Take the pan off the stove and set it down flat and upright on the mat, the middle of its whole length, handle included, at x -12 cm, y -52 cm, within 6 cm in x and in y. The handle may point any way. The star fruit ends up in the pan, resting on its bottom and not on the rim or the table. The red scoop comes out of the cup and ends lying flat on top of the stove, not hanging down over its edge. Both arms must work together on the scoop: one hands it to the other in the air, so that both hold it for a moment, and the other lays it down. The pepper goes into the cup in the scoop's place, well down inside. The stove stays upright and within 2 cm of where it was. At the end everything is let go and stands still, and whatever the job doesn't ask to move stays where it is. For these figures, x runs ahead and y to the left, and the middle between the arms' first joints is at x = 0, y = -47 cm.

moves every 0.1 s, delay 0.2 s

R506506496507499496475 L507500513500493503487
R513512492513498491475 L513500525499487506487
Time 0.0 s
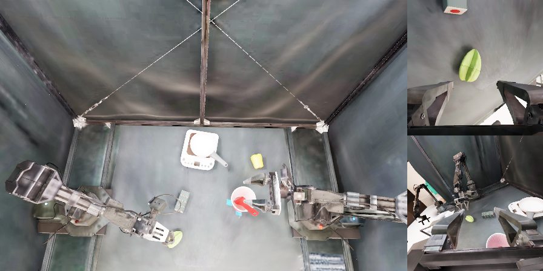C565 R540741310400507507509536593068 L471789274546588489418547532069

R523521485524495485486 L527497547497475510492
R529527479532492480500 L537495564495467513500
R531532478536488477500 L542494573493465514500
R530534480535486476500 L542493574492465514500
R526534484532485475500 L543493573491467512500
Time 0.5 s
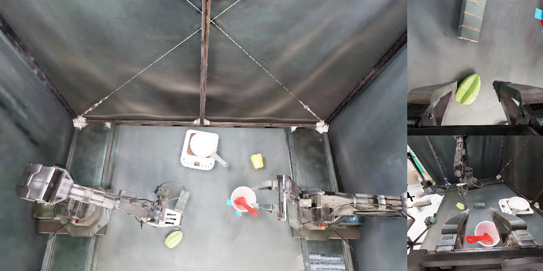C565 R550750304404527507506496600044 L481791293531595498405531500057

R523534487530485474500 L542493572490469511500
R518529489530485474500 L542492573489471509500
R514525490531485474500 L541492573489473507500
R508518492526488479500 L542490574489475504500
R505511494520490484500 L541490574489478503500
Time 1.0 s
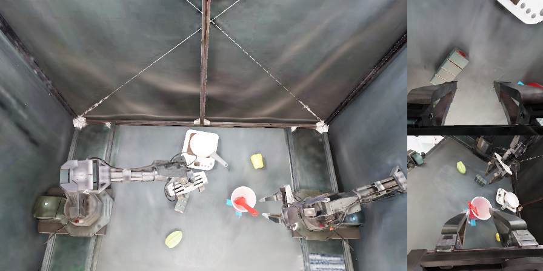C565 R560767299422562509472453584044 L499791324513599494411509455057

R501503497511495492500 L542488574490480499500
R498498497504498497500 L541487575491482497500
R496494497 L535485562494486494500
R496493496 L526486550496490494500
R497494497 L516484528499495495500
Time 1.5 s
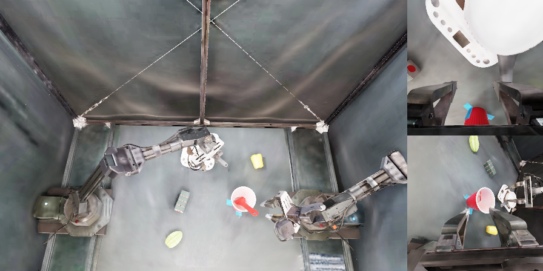C565 R562771299431571514458444571044 L516792354513597482427497432057

R496494497 L508484513500497496500
R497496497 L505483505501498496500
R498497498 L504483503501499497500
R499498498 L503484504501499497500
L503484503501499497500
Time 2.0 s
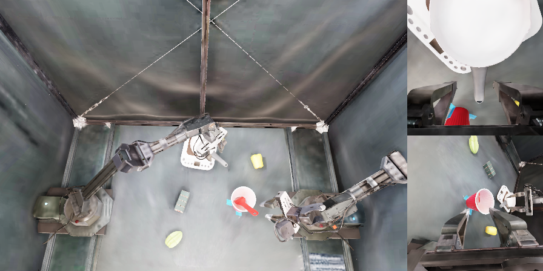C565 R561769298430570514458444571044 L519792360516597480429497430057

L502487503501498497500
L501488504501499498500
L500488503
L499492503
L500494502
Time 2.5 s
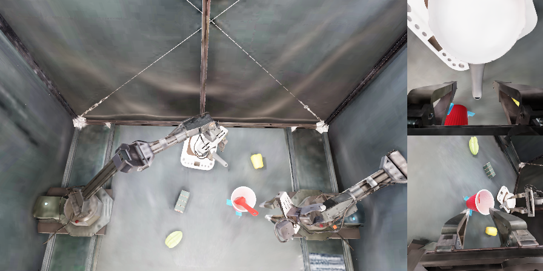C565 R561769298430570514458444571044 L520790360517597481429498429057

L501497500
hold
hold
hold
hold
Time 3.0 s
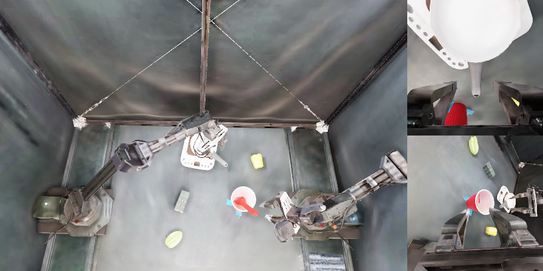C565 R561769298430570514458444572044 L520788361518596481430499429057

R494505500 L501508498
R488510499499499500500 L503516496
R482516501 L504526493
R480521505499499500500 L504533490
R485521505 L503533490
R490519506 L503531489
R497513504 L500526491499501503500
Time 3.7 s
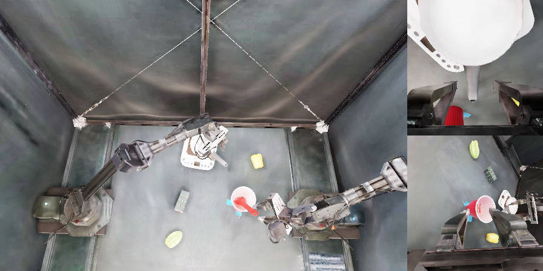C565 R553774297429569511457445572044 L522794361521596483431502427057

R502509503 L499520492499501503500
R504507504 L497517493499501503500
R504506504 L497516492498502503500
R505506504 L498515493499502503500
R505506504 L497515493499502503500
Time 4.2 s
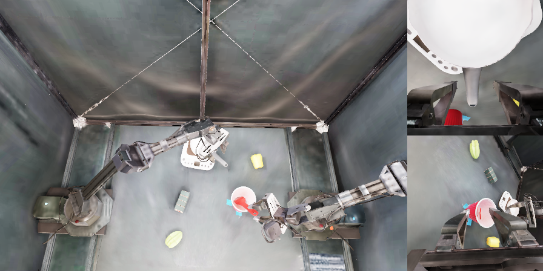C565 R551776297429569510457445571044 L523797360521596483431502427057

R503504503 L498512494
R502502502 L499508496
L500504498
L499502501
hold
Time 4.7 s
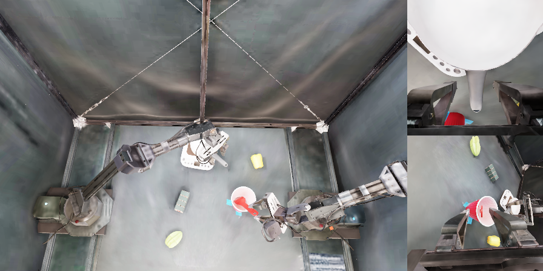C565 R552777298430570511457445571044 L522800358519596482430500428057

hold
hold
hold
R500500500500500500460 L500499500500500500460
R500499500500500500460 L500500499500500500460
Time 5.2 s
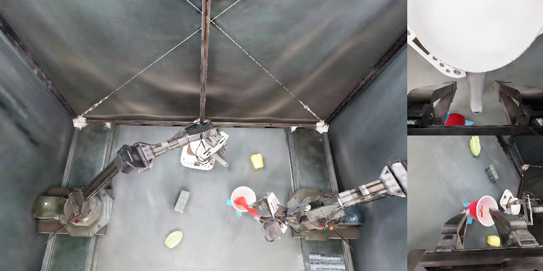C565 R552777298430570511457445571044 L522800358519597482430500429057

R500500500500500500470 L500500500500500500460
R500500500500500500490 L500499500500500500476
L500499500500500500478
R500501498 L501499500500499499478
L501500500500499499478
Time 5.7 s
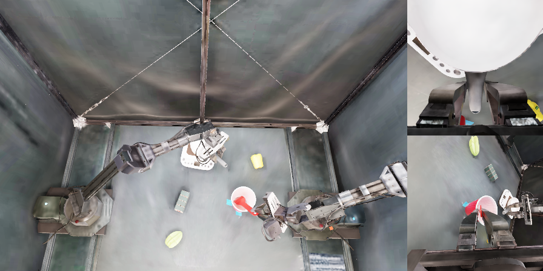C565 R552777298429570512457445571001 L522800358519597482430500429023

hold
hold
L499498500
L499498500
L499490500
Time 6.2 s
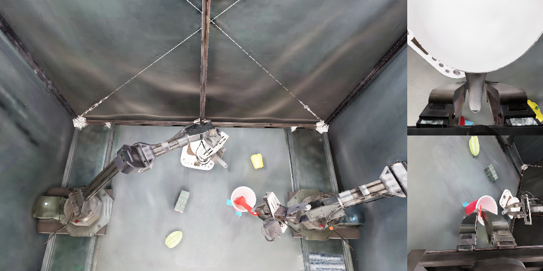C565 R552777298429570512457445571001 L523801358519596482430500428023

L500482499
R500490498500500501499 L498474483499501502490
R501478496501500503499 L499467468499501503490
R501458494501499504499 L498473447499502504490
R498440493500499505499 L496484434499503505490
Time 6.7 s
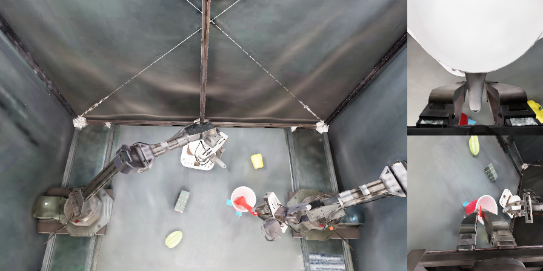C565 R554776298430570513457444571001 L520796355515597480431496428023

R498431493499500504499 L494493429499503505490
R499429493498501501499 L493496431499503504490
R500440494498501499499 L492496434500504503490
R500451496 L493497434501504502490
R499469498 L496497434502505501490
